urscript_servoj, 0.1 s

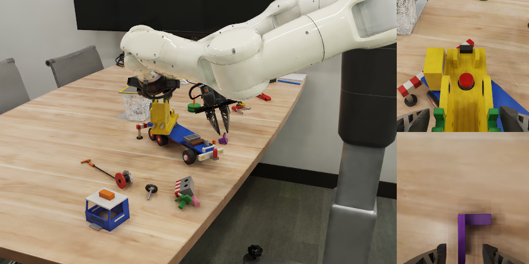R joints -13 -62 -14 -62 25 19 76, 404 -120 38, -37 20 -91, 93 17 -34, 21. L joints 22 -59 -21 -62 -33 26 -56, 565 27 175, 17 -69 -70, -97 -23 -1, 49. Camera 47 1043 529, 33 -86 -38, -93 -36 -1
servoj([-0.2339, -1.0901, -0.2394, -1.0785, 0.4440, 0.3383, 1.3334]) # right
rq_move(197) # right
servoj([0.3848, -1.0361, -0.3649, -1.0746, -0.5715, 0.4584, -0.9787]) # left
rq_move(117) # left

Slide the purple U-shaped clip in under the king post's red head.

servoj([-0.2247, -1.0971, -0.2792, -1.0791, 0.4805, 0.3293, 1.3065]) # right
rq_move(199) # right
rq_move(120) # left
